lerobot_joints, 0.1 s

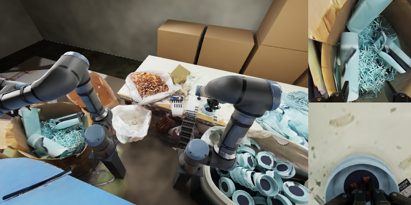R joints -96 -105 -120 -45 90 43, 465 -490 25, -1 0 -100, -76 -65 1, 9. L joints 6 -93 -107 -60 86 21, 90 854 201, 5 17 -98, 97 -26 1, 62. Camera -351 -112 952, 66 10 -74, 15 -99 0
{"right_j1.pos": -96.3, "right_j2.pos": -104.6, "right_j3.pos": -120.4, "right_j4.pos": -45.4, "right_j5.pos": 90.0, "right_j6.pos": 43.3, "right_grip.pos": 10, "left_j1.pos": 6.5, "left_j2.pos": -93.4, "left_j3.pos": -107.1, "left_j4.pos": -60.3, "left_j5.pos": 86.3, "left_j6.pos": 20.8, "left_grip.pos": 71}

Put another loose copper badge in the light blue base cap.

{"right_j1.pos": -96.3, "right_j2.pos": -104.6, "right_j3.pos": -120.4, "right_j4.pos": -45.4, "right_j5.pos": 90.0, "right_j6.pos": 43.3, "right_grip.pos": 3, "left_j1.pos": 6.5, "left_j2.pos": -93.4, "left_j3.pos": -107.1, "left_j4.pos": -60.3, "left_j5.pos": 86.3, "left_j6.pos": 20.8, "left_grip.pos": 71}
